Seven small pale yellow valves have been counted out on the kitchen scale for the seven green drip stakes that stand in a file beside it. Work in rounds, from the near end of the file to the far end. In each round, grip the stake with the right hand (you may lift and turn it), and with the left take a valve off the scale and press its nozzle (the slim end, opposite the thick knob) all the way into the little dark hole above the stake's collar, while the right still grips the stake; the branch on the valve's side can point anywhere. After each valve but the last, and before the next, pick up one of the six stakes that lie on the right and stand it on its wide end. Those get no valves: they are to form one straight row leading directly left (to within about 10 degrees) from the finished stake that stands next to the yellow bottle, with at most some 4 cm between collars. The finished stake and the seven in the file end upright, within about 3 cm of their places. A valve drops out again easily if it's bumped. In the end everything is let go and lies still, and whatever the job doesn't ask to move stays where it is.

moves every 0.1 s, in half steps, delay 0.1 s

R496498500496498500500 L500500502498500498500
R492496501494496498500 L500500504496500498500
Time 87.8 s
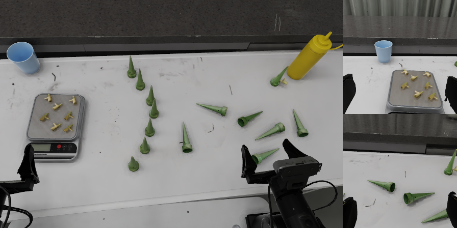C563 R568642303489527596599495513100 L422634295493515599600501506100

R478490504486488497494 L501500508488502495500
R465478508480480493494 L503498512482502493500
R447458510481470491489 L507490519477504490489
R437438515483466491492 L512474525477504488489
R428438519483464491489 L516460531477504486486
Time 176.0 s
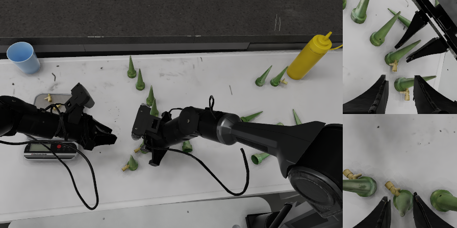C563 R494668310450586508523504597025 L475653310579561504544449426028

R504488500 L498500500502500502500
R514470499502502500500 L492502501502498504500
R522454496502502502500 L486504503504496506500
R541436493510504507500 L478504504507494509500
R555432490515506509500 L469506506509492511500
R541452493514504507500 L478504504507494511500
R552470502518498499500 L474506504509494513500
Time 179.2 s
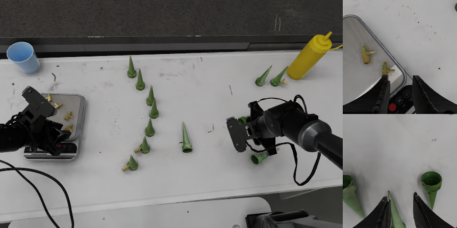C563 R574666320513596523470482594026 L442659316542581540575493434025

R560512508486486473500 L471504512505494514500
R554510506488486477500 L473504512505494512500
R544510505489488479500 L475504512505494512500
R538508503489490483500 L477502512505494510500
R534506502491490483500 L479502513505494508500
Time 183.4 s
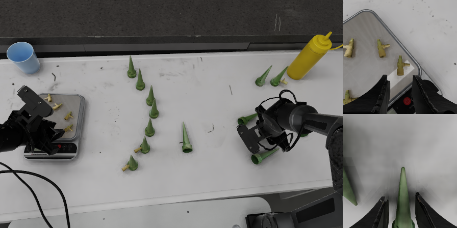C563 R591678323531594515457499590030 L438660317535583543577501436025

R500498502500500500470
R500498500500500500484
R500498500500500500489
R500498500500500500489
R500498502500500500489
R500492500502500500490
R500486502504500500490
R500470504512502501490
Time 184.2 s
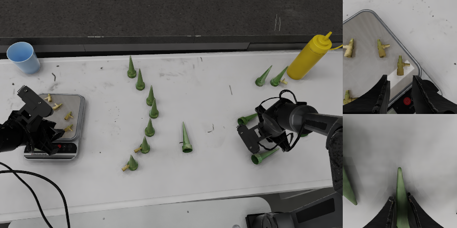C563 R591678324531594516457499590013 L438660317535583543577501436025

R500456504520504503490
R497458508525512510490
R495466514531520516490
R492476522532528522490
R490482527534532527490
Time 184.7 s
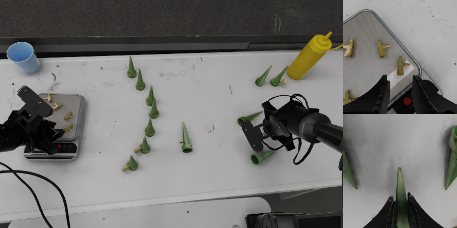C563 R591671325529592526462486592013 L438660317535583543577501436025

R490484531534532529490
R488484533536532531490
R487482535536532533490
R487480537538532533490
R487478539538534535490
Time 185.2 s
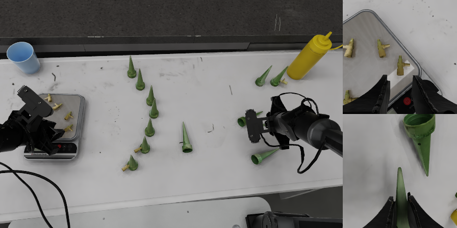C563 R590668329521590539486463592013 L438660317535583543577501436025

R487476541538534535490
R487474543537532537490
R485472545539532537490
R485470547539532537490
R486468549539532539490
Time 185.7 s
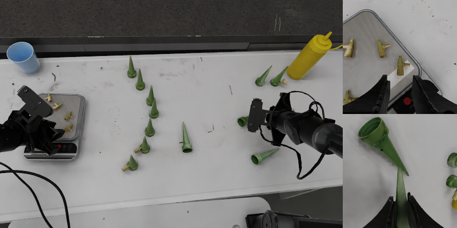C563 R588666334514585551514447584013 L438660317535583543577501436025

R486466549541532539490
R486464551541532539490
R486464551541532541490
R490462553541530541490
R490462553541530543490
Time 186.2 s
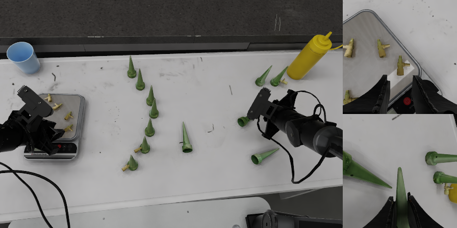C563 R586663339508576564542439567013 L438660317535583543577501436025

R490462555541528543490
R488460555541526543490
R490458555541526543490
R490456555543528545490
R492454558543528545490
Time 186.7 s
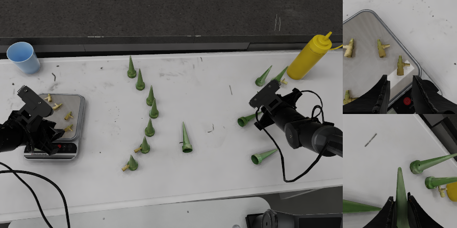C563 R585660345504566575567443548013 L438660317535583543577501436025

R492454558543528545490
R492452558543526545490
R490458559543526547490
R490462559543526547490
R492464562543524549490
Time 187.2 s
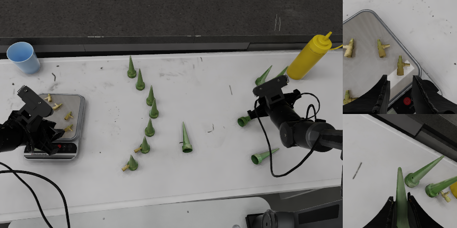C563 R583660352502556583587458526013 L438660317535583543577501436025

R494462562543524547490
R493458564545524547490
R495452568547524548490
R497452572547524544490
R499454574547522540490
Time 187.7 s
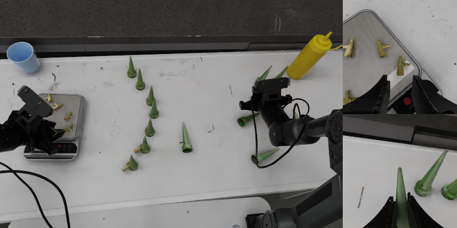C563 R580664358501547588598484507013 L438660317535583543577501436025

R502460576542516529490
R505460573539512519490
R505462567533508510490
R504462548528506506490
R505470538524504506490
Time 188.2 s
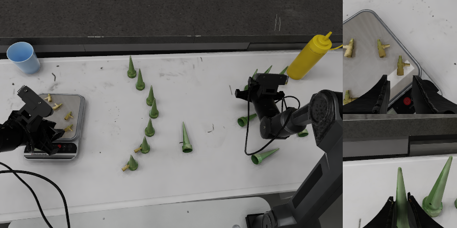C563 R580666368503537593600498498013 L438660317535583543577501436025

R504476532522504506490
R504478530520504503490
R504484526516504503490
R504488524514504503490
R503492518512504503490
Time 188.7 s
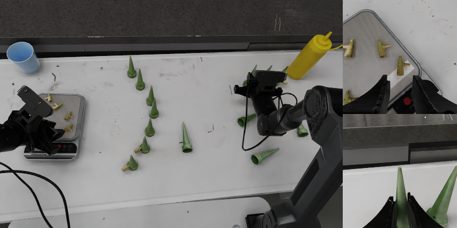C563 R580666373503532595600499497013 L438660317535583543577501436025

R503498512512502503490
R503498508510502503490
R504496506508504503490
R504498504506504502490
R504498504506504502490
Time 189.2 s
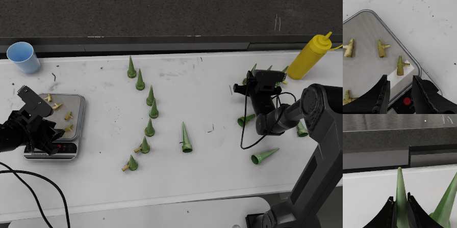C563 R580666374503529596600499497013 L438660317535583543577501436025

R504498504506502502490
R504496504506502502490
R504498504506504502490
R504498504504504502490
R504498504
